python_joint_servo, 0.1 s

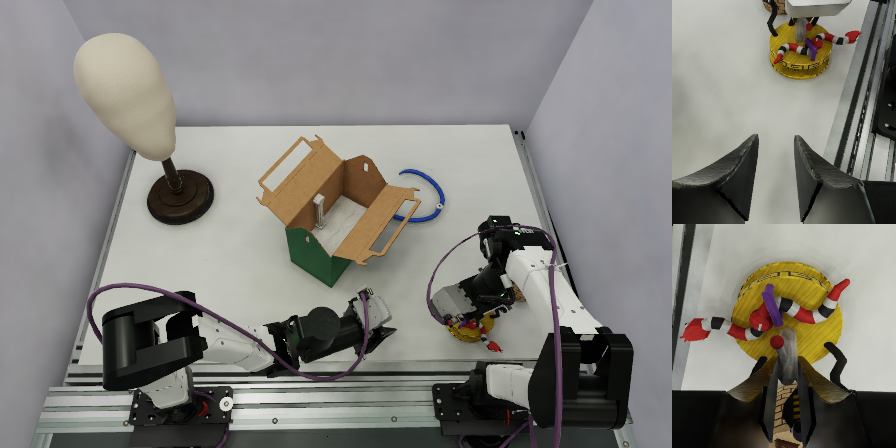R joints -2 72 47 -72 -10 -118, 179 -310 78, -10 18 -98, 90 44 -1, 16. L joints -75 94 32 50 -7 -1, 135 -113 108, 37 -90 -21, -93 -38 -1, 30. Camera -154 3 952, 53 -1 -85, -1 -100 1
right.servo_j([-0.036, 1.258, 0.827, -1.249, -0.180, -2.057])
right.gripper.move(0.016)
left.servo_j([-1.306, 1.640, 0.562, 0.868, -0.120, -0.020])
left.gripper.move(0.030)

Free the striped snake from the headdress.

right.servo_j([-0.036, 1.246, 0.876, -1.302, -0.184, -2.021])
right.gripper.move(0.000)
